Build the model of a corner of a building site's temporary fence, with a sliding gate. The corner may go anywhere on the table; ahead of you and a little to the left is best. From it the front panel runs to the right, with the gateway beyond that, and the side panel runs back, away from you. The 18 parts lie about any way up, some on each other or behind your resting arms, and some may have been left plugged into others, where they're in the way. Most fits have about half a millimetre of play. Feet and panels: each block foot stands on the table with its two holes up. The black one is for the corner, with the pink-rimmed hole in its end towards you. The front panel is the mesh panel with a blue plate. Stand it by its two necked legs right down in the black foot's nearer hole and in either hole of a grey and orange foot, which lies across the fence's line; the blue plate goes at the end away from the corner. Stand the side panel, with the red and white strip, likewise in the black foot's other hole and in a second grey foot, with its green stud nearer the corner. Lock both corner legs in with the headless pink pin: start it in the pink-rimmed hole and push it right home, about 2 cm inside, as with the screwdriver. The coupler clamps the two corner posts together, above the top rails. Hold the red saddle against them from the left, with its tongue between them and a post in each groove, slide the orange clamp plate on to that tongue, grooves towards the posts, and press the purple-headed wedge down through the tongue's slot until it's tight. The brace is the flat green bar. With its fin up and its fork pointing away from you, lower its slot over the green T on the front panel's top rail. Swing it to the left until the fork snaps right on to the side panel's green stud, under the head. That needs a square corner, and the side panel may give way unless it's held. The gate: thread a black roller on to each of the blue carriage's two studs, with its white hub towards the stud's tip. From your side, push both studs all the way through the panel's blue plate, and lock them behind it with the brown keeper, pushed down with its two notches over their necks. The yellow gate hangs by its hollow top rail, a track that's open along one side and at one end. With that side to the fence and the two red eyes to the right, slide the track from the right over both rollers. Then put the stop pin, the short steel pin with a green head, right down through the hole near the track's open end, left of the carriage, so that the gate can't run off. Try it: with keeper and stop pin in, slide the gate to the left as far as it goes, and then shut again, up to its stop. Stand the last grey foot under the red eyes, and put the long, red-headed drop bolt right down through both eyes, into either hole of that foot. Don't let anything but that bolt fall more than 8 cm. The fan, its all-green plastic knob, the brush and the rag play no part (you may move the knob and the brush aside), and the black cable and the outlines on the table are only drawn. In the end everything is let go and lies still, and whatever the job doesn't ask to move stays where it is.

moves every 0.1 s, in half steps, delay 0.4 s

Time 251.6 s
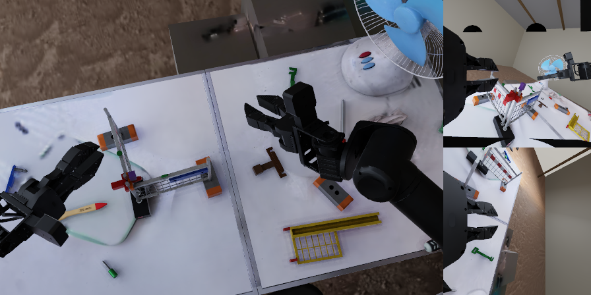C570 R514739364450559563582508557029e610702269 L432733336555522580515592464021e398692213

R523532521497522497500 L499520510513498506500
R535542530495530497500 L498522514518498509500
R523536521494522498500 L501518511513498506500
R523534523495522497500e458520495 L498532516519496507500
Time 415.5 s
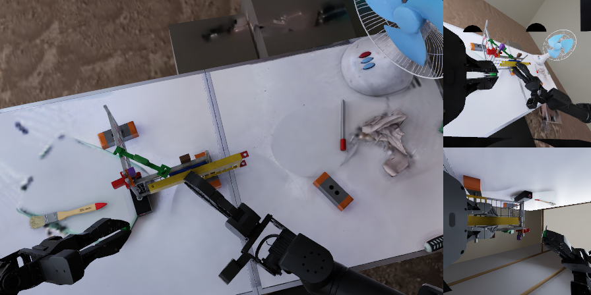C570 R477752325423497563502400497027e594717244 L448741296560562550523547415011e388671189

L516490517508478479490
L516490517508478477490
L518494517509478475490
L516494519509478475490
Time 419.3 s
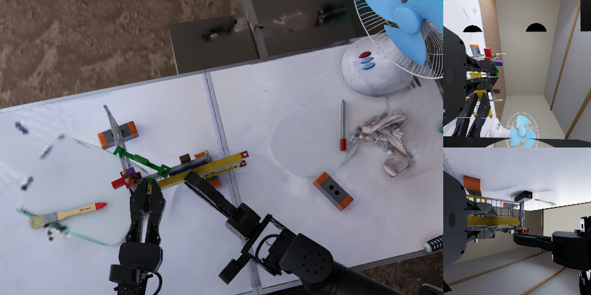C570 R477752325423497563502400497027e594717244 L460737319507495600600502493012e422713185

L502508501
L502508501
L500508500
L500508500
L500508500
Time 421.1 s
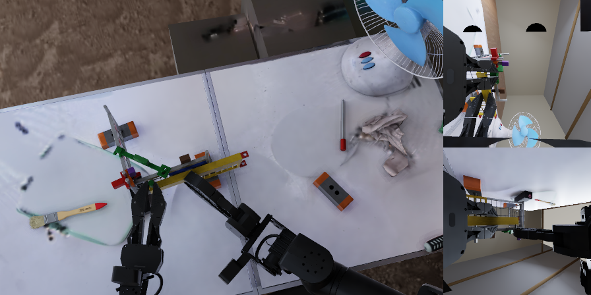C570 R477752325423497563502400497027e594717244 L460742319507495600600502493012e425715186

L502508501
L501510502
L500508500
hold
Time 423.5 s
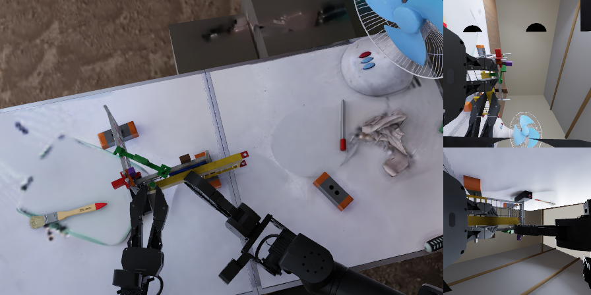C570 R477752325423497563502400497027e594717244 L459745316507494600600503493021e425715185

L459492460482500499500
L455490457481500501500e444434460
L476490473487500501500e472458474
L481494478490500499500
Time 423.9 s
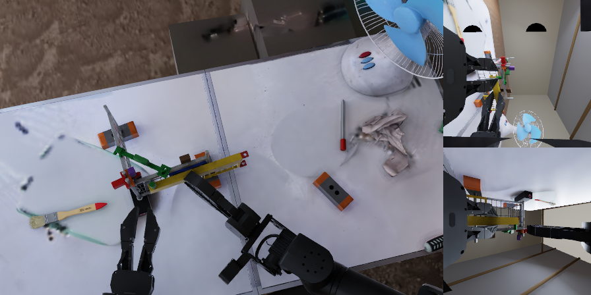C570 R477752325423497563502400497027e594717244 L455745305508501600600503492021e418708177

L479494478490500499500
L477496477489500501500
L484496481491500502500
L487496486494500500500
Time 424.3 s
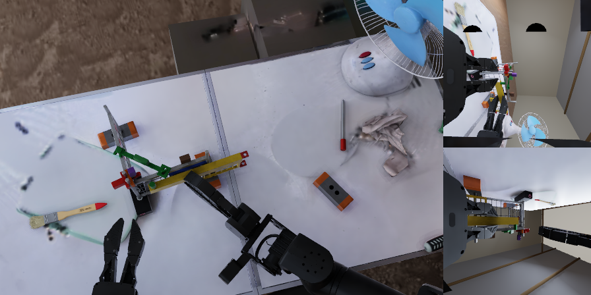C570 R477752325423497563502400497027e594717244 L447744299508512599600502492021e409697171

L489496489496500501500
L490498491496500501500
L492498492
L492498492496500499500
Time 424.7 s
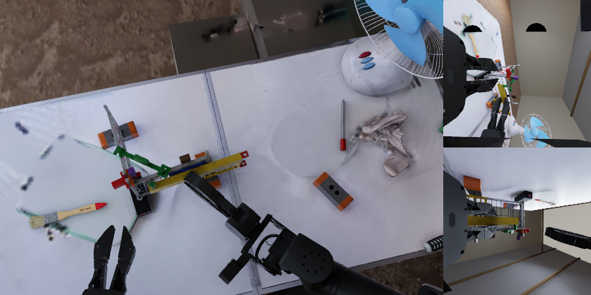C570 R477752325423497563502400497027e594717244 L443743295507519598600502492021e404690170

L492498492
L493496494496500501500
L497498497
hold
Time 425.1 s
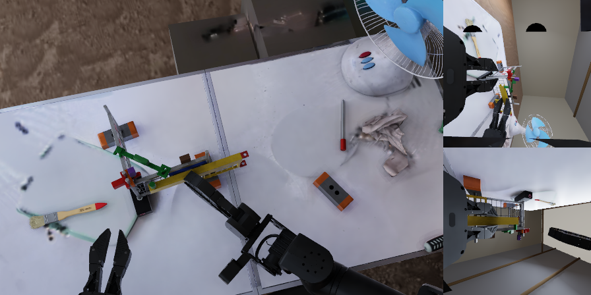C570 R477752325423497563502400497027e594717244 L441743293508521597600502492021e401686170

hold
hold
R479500492500500500508
R457500484
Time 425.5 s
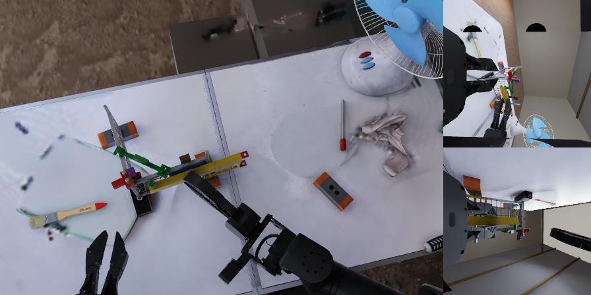C570 R477752325423497563502400497027e594717244 L440743292508523597600502492021e399684170

R444500479
R449500480
R468500487
R472500490
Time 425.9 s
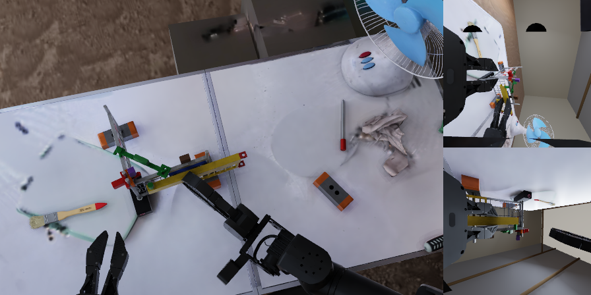C570 R475752324423497563501400497027e592717243 L440743292508524597600502492021e399684170

R472500490
R470500488e484502512
R477500492e490502516
R481500493
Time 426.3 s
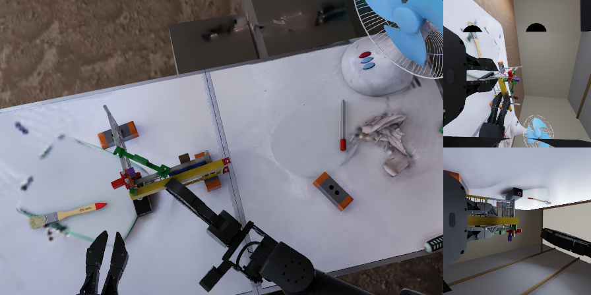C570 R467752321423497563502400497027e586719242 L440743292508524597600502492021e399684170

R485500494
R487500494
R487500494
R488502497
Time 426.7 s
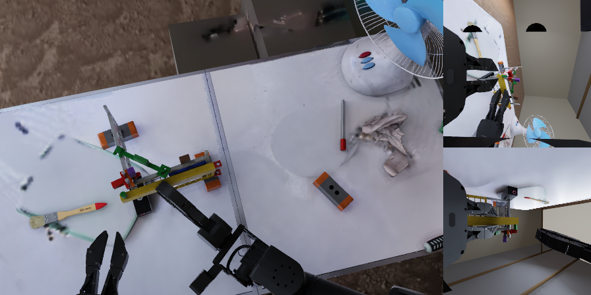C570 R462752319423497563502400497027e583720244 L440743292508524597600502492021e399684170

R488502497e498500516
R488500497e499498518
R491500496
R495500497
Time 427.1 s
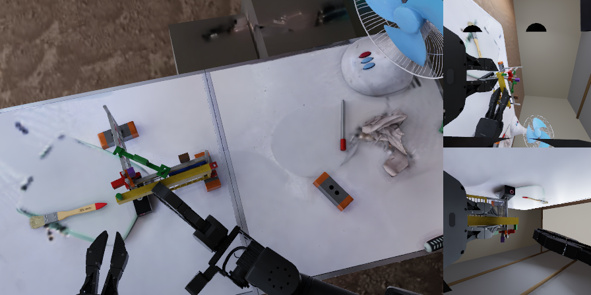C570 R460752318423497563502400497027e581720244 L440743292508524597600502492021e399684170

R497502497
hold
hold
hold
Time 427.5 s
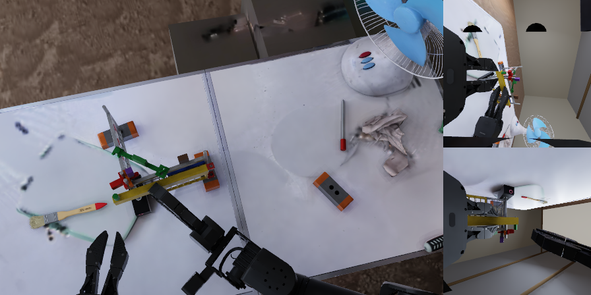C570 R458752318423497564502400497027e581720246 L440743292508524597600502492021e399683170

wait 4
R521500508
R542500515
R558500524
R559500526
R560500524
R560500524
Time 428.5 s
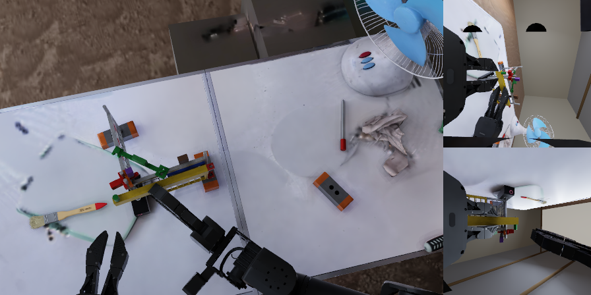C570 R459752318422497563502400497027e582720246 L440743292508524597600502492021e399683170

R559500526
R556500523
R539498517
R533498515
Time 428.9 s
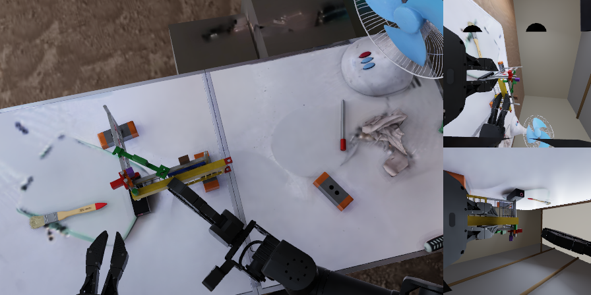C570 R469752322422497563502400497027e590718248 L440743292508524597600502492021e399683170

R533498515
R537498518
R529498514
R524498511
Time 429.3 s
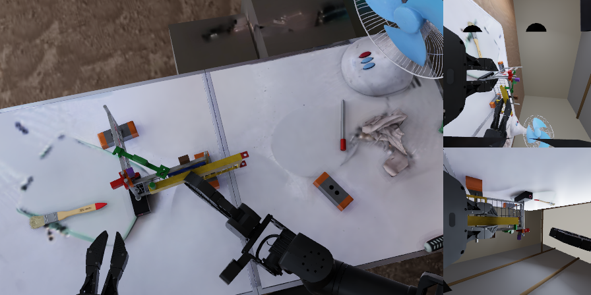C570 R478752325422497563502400497027e596715249 L440743292508524597600502492021e399683170

R520498510
R518498509
R518498509
R514498508
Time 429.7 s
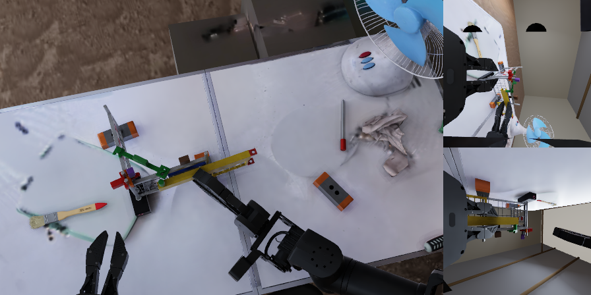C570 R482752327422497563502400497027e600714249 L440743292508524597600502492021e399683170

R514498508
R516498508
R516498508
R511498507
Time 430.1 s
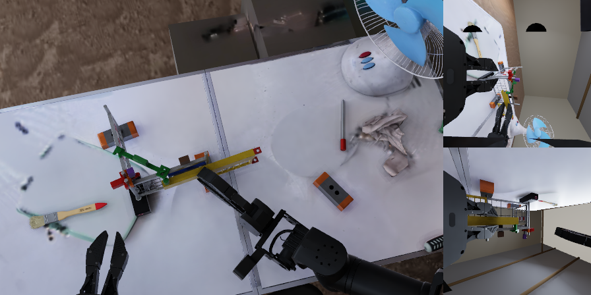C570 R485752327422497563502400497027e601713250 L440743292508524597600502492021e399683170

R507498506
R507498504
R507498504
R507498506
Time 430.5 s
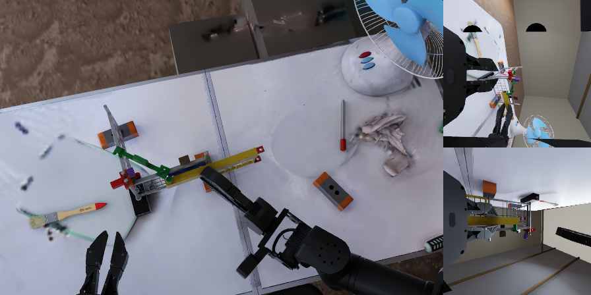C570 R486752328422497563502400497027e602713250 L440743292508524597600502492021e399683170

R505498505
R505498505
R505498503
R505498503
R505498505
R505498505
R505498505
R505498503
R503500503501500498490
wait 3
R501498502500502500514
R501498502500502500511
R501500502502500501508
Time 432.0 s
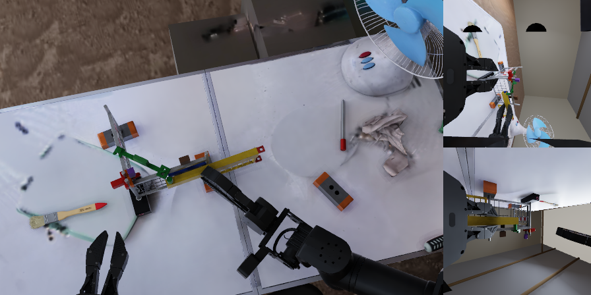C570 R486752328422497563501400497027e602712250 L440743292508524597600502492021e399683170

hold
hold
hold
hold
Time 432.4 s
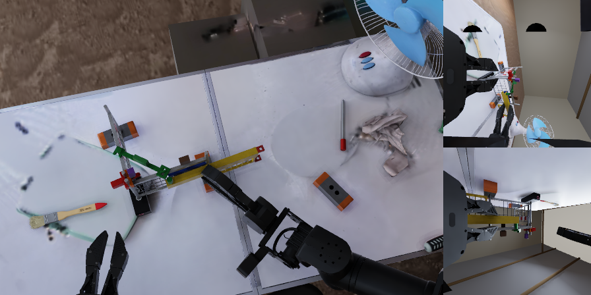C570 R487751328423497563501400497035e602712250 L440743292508524597600502492021e399683170

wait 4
R517500475
R534500451
R545508446494506498520
R546508458491510496520
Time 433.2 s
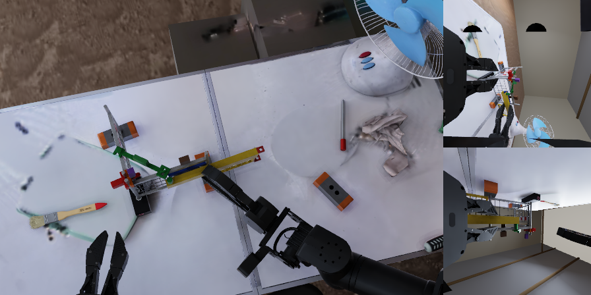C570 R487752329422497563501400496036e603712250 L440743292508524597600502492021e399683170

R547510479484518492516
R549510496478526490506
R540504498478524496500
R532502496481518501500
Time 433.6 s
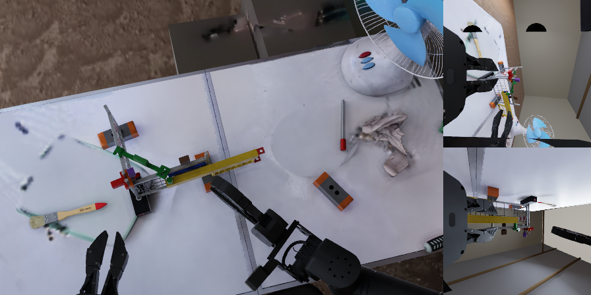C570 R493752321424498565501400498045e608710245 L440743292508524597600502492021e399683170

R529504499484514500500
R529504499484514500500
R536504497480516505500
R543506495477518508500
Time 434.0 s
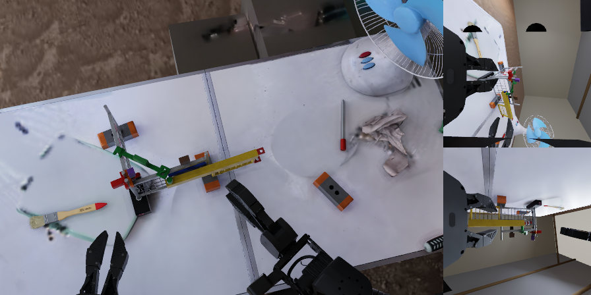C570 R501754320434511575497401512056e612708237 L440743292508524597600502492021e399683170

R545506493474518512500
R545504493473518516500
R550504492473516518500
R552504491472516519500
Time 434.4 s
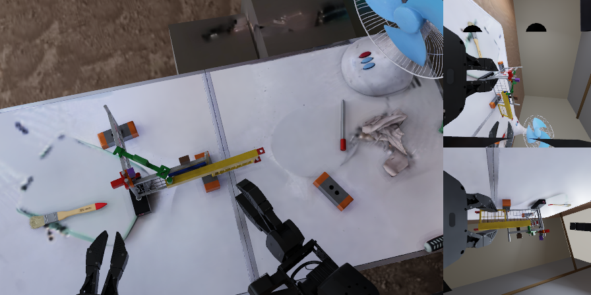C570 R507755320442520579500403525056e614706232 L440743292508524597600502492021e399683170

R552504491472516519500
R552504491470516519500
R552502491470516519500
R553502489472516519500e517468461
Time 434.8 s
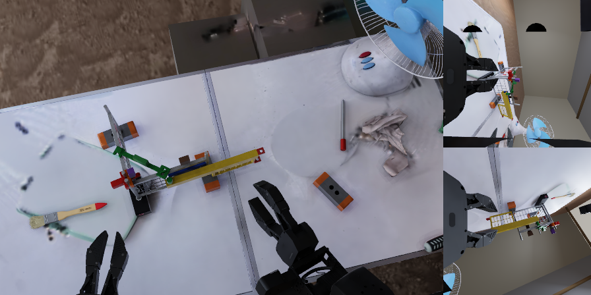C570 R516756319449529581516411543056e617702226 L440743292508524597600502492021e399683170

R553504489472516519500e515468460
R554506490470518519500
R552502491472516519500
R552502491474516520500
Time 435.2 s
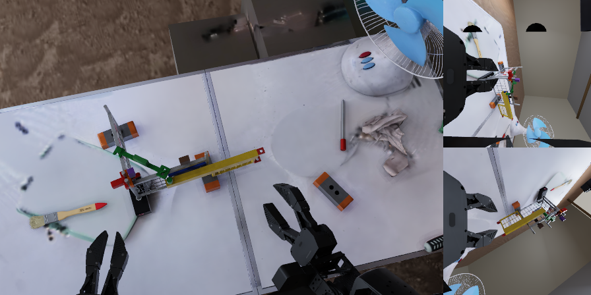C570 R526757317453539579534425557056e621697221 L440743292508524597600502492021e399683170

R553506493475514518500
R553508495476512519500
R550508499481510516500
R548512500484508512500
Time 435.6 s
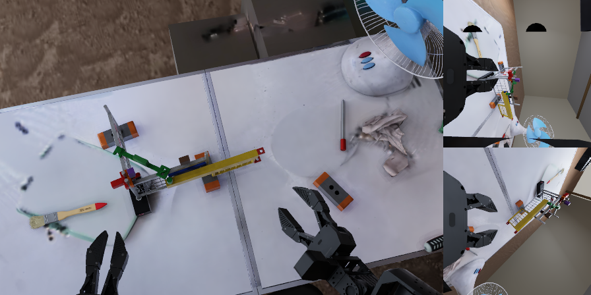C570 R535758315455548575551445566056e624691214 L440743292508524597600502492021e399683170

R544514499486508513500
R546514500486508513500
R551520501488506515500
R555522504490504516500
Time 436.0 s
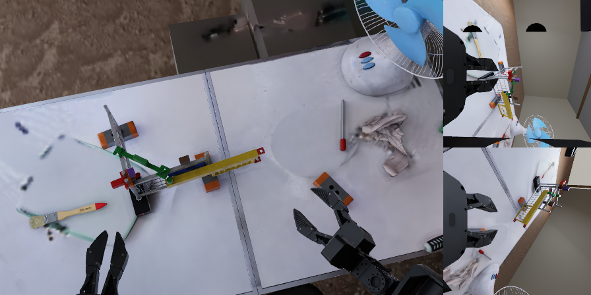C570 R544760314453554570562463569056e626686210 L440743292508524597600502492021e399683170

R561526506490504514500
R558524507490506516500
R554524506492504514500
R546520506493504511500
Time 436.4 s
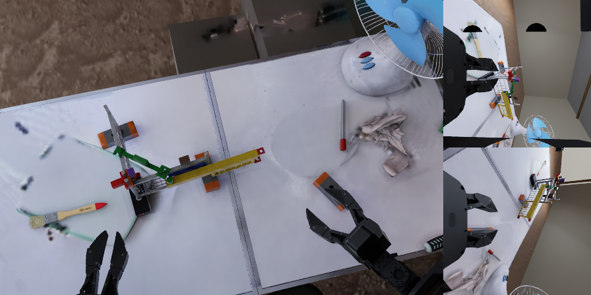C570 R552762315450554567568477569056e626683208 L440743292508524597600502492021e399683170

R537516508496504509500
R527510507496502507500
R524510504496502507500
R519506505
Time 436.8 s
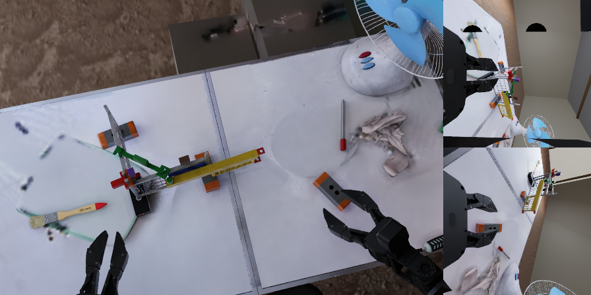C570 R562767315445553565572490569056e626683208 L440743292508524597600502492021e399683170

R515506504499500504500
R512504503
R513504506499502504500
R513504506
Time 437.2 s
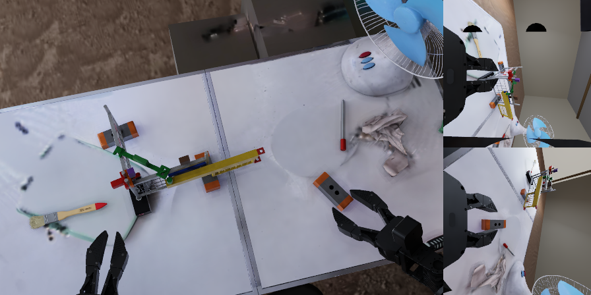C570 R567769316443551564573496568056e626684208 L440743292508524597600502492021e399683170

R512504503499500504500
R508502502
R505500503
R501498502
